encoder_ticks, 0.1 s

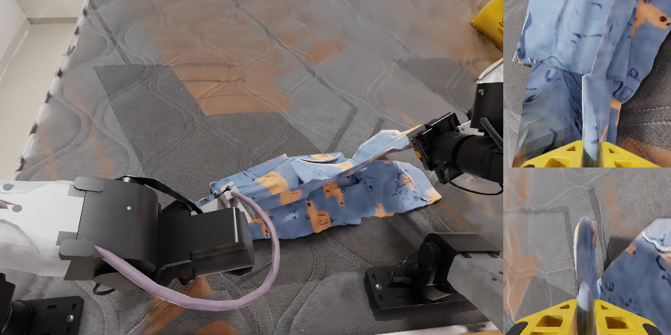R joints -5 34 29 -39 1 57, 225 -367 155, 73 -7 -68, -62 -50 -61, 9. L joints -88 89 59 -47 -30 -22, 98 47 115, 52 -17 -84, -78 -50 -38, 9. Camera -97 4 572, 56 -10 -82, -10 -99 5
1996,2431,2379,1608,2058,2698,9,1049,3061,2721,1508,1703,1800,9

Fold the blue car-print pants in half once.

1951,2399,2310,1621,2011,2649,4,1016,3107,2690,1516,1642,1745,4
